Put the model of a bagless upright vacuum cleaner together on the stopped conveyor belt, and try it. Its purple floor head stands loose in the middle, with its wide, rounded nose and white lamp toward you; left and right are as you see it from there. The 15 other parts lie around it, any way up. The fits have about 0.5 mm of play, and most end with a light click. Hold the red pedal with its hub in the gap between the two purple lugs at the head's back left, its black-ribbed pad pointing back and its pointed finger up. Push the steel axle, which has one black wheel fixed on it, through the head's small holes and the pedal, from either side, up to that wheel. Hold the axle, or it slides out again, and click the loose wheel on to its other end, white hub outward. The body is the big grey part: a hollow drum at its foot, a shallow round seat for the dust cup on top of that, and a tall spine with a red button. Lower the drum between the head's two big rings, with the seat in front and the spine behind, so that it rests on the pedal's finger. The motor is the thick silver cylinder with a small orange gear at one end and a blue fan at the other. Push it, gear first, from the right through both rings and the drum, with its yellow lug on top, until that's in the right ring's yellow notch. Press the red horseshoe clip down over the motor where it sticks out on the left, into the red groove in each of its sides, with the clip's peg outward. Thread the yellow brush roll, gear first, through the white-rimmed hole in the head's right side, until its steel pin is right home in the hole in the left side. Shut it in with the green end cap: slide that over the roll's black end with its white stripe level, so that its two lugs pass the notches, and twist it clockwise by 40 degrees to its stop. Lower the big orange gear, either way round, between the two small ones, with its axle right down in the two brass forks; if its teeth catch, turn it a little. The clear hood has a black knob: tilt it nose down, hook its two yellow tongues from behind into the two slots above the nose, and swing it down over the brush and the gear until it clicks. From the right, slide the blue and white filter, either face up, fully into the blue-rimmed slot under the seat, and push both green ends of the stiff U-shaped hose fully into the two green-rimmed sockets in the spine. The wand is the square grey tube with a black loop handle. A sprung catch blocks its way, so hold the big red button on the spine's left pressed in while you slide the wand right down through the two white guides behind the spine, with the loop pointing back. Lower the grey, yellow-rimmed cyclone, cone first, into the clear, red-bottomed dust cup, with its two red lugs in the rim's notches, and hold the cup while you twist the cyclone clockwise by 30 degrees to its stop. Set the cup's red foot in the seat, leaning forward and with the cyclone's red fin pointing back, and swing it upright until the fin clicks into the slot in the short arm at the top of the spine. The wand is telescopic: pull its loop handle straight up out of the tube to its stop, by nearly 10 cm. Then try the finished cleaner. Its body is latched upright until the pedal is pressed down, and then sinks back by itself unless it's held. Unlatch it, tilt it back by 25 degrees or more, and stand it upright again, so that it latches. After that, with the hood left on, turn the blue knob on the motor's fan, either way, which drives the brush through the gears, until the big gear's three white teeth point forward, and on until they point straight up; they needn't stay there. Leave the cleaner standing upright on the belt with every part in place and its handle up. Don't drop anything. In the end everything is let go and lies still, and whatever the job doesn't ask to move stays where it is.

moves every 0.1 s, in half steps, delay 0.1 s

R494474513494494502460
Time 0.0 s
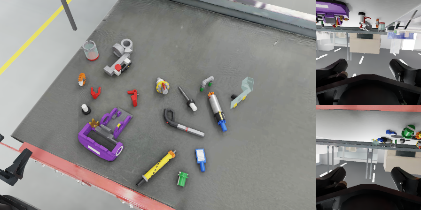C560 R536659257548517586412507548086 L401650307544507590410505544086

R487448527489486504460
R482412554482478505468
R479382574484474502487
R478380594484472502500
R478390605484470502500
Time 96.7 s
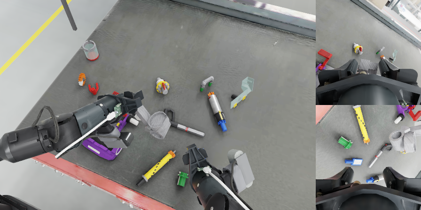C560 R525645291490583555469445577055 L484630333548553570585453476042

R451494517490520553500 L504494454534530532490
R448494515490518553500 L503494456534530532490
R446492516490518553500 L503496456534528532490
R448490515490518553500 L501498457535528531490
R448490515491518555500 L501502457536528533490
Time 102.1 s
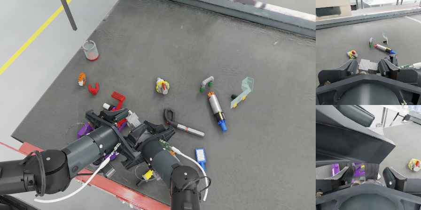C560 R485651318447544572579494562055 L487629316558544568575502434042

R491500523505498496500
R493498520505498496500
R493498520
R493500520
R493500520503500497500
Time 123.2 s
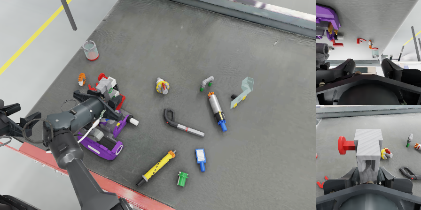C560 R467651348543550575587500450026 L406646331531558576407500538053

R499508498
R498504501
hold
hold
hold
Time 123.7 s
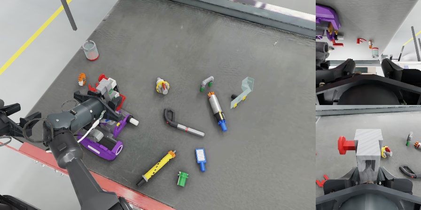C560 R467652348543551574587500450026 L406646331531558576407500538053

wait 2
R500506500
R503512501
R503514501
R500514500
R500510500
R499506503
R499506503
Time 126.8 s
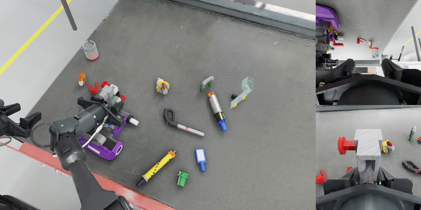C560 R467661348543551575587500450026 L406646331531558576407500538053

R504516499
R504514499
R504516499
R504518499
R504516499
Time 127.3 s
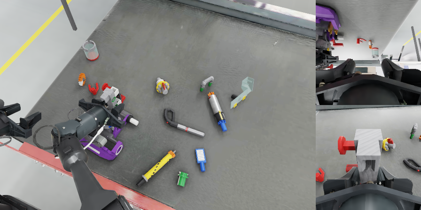C560 R467664348542551575587500451026 L406646331531558576407500538053

R504516499
R506516498
R506512498
R506510498
R506508498
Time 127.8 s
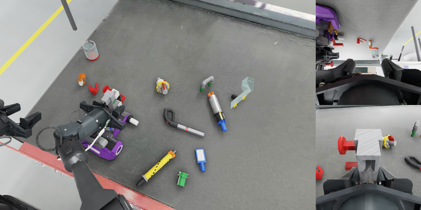C560 R467668348542551575587500451026 L406646331531558576407500538053

R504508499
R502512499
R502512499
R502510499
R502510499
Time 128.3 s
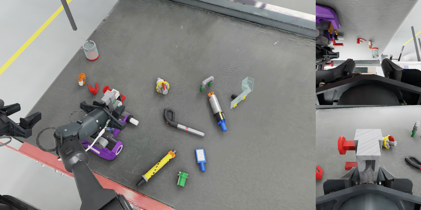C560 R467668349542551575587500451026 L406646331531558576407500538053

R502510499
R502510499
R502510499
R500500500500500500490
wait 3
R502498499500500500519
R501494497502502499519
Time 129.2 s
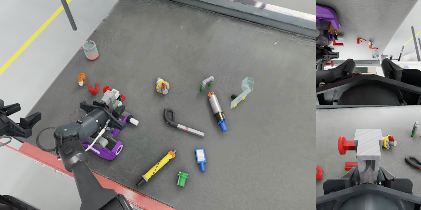C560 R467668349543550575587500451028 L406646331531558576407500538053

R501494497502502499515
R503494497
R497488486
R492482473
R489478466
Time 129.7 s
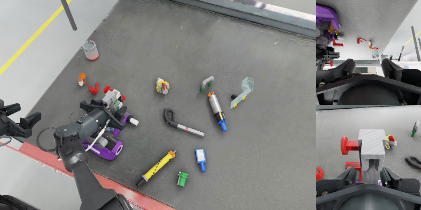C560 R466668349542550576587501451043 L406646331531558576407500538053

R487474460
R492476469
R498480471
R498482471497504499500
R499484470
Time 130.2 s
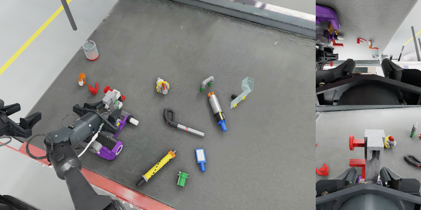C560 R463664344542549576587501451043 L406646331531558576407500538053

R501488474
R500490477
R500492477
R500492477496502500500
R499490475
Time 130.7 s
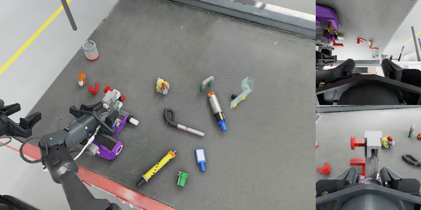C560 R461662341542549576587501451043 L406646331531558576407500538053

R500490477
R504494481
R505498485
R508500486
R508498488
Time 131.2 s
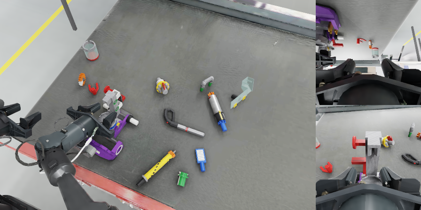C560 R460661340542549576587502451043 L406646331531558576407500538053

R508498488
R505498492
R502500495
R500502496
hold
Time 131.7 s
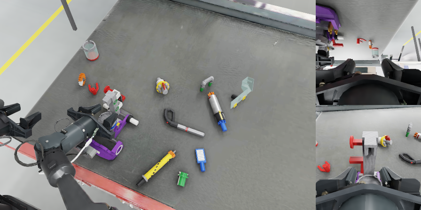C560 R461660338543550575587500450043 L406646331531558576407500538053

hold
hold
hold
R500488489501498502513
R502476478501496502513
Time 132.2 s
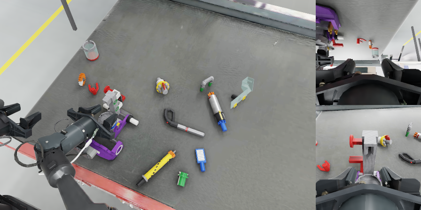C560 R461660338543550575587500450046 L406646331531558576407500538053

R501464463501494502506
R500456455503492501500
R504454447503490501500
R508456441501490502500
R517458438501490502500
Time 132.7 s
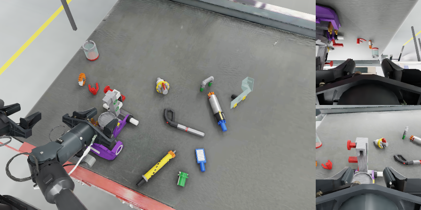C560 R462650328538550578589501455055 L406646331531558576407500538053

R523462436500492504500
R515480456499494503500
R526504473495502508500
R540526483488510513500
R555546494482520520500
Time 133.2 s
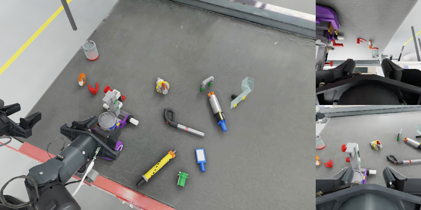C560 R469644317535552578590505456055 L406646331531558576407500538053

R564556506480526527500
R564562510480530531500
R559564510480530533500
R553562505483530534500
R549560505485530534500
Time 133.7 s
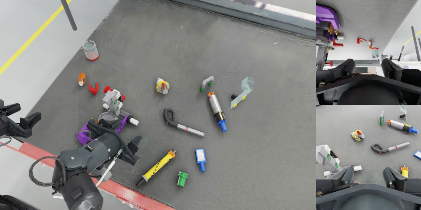C560 R484651317540568562575514436055 L406646331531558576407500538053

R544558505486532535500
R540556504486532537500
R537552503489532538500
R534548504491530538500
R528544506493530539500
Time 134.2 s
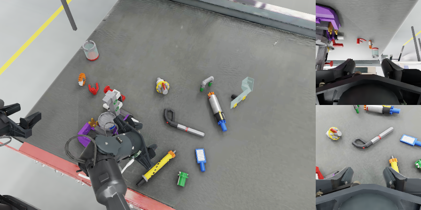C560 R496658315537580546554522419055 L406646331531558576407500538053

R526544505495530538500
R522540507497530537500
R518538508497530537500
R516536509500530539500
R514534510502530538500
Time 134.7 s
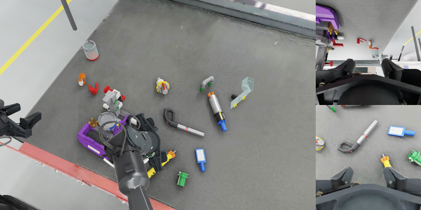C560 R504662314531588537533526409055 L406646331531558576407500538053

R513530512504530539500
R511528513504530539500
R499524515503522531500
R496522519504520528500
R496520519506520528500
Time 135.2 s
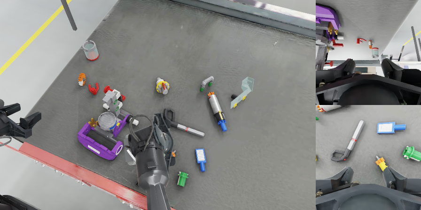C560 R510665313522593531511529405055 L406646331531558576407500538053

R499518520507522529500
R498518522507522529500
R498516522507522529500
R496516523509522529500
R495514526510520526500
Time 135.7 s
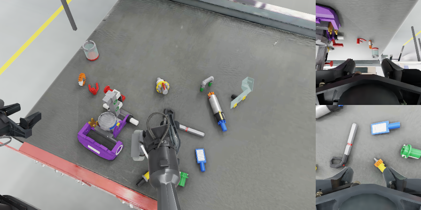C560 R514666312516594529495530405055 L406646331531558576407500538053

R488512526509514522500
R483512523507510519500
R481512522508506516500
R481512524508506514500
R481512524508506514500
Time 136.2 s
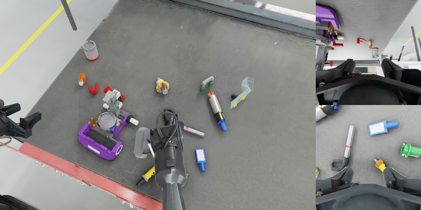C560 R515666312514595529490531405055 L406646331531558576407500538053

R481512524508506514500
R484512521506504511500
R489512515503504507500
R495508508
R497504503
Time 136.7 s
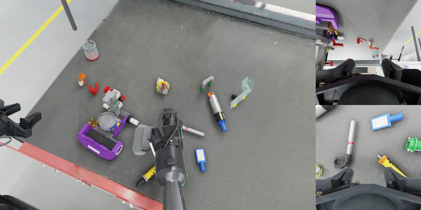C560 R513667315509594532487533407055 L406646331531558576407500538053

hold
hold
R511496502502510510500
R523496504505520519500
R532494505507530525500
R533492507509532529500
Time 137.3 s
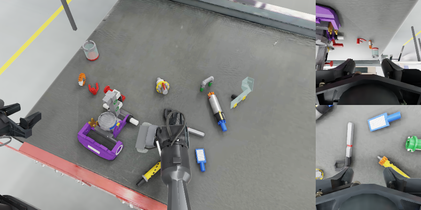C560 R515668315506595532477533408055 L406646331531558576407500538053

R534490506509534531500
R534488506509534531500
R534484506511536530500
R535480508514536531500
R538478509514536531500
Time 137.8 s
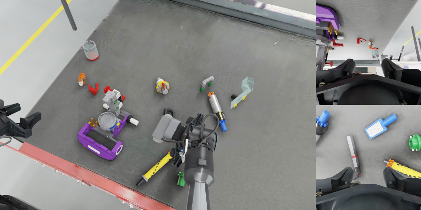C560 R525667317496593538447530421055 L406646331531558576407500538053

R540476509516538530500
R541472508516538530500
R541468508518538530500
R545466506520538529500
R546464508522538530500
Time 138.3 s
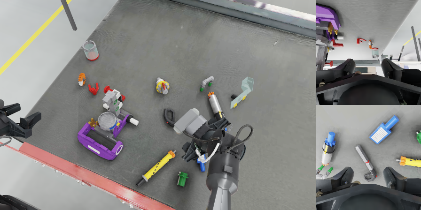C560 R534664318491588546425525438055 L406646331531558576407500538053

R550462507522538530500
R552460506522538530500
R553458504523538528500
R555454503525540527500
R557454504525540527500
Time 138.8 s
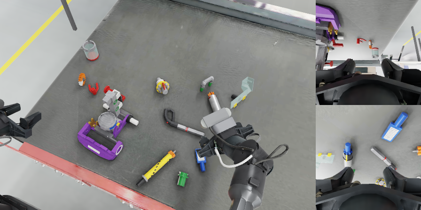C560 R548659319492580560407516466055 L406646331531558576407500538053

R559454503525538527500
R552470523522530524500
R543486546517520521500
R526506569513510517500
R515520580509502514500
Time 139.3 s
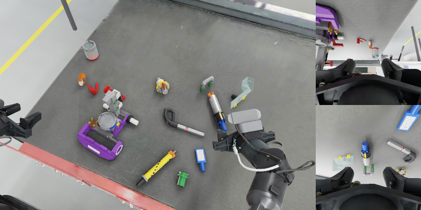C560 R559657322494574567401507484055 L406646331531558576407500538053

R504518573509500512500
R497518576508498510500
R491516578508496510500
R489502562510498509500
R486506548509498507500
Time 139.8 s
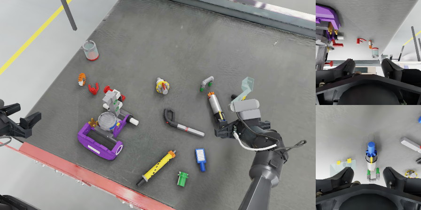C560 R562668335490574567401502484055 L406646331531558576407500538053

R487506539508496505500
R487496533508496503500
R488496524509496501500
R487492516509498501500
R488490513509498501500
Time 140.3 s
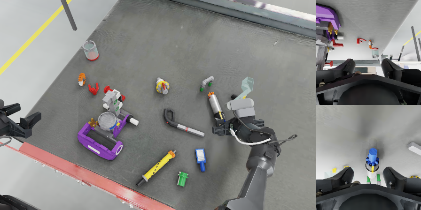C560 R563677340489574566401500483055 L406646331531558576407500538053

R484494508507498502500
R483494506507496502500
R483492506507496502500
R483490506506498504500
R483488506506498504500
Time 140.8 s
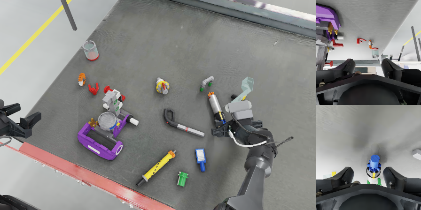C560 R563681340489575566402502482055 L406646331531558576407500538053

R483488506506498504500
R483482506506498504500
R483478506508498503500
R483474506508498503500
R483472506508498503500
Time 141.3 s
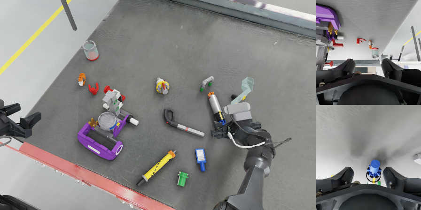C560 R563683340489575565402502481055 L406646331531558576407500538053

R483470506506498504500
R483470506506498504500
R485472506506498504500
R486476503505498502500
R490484502
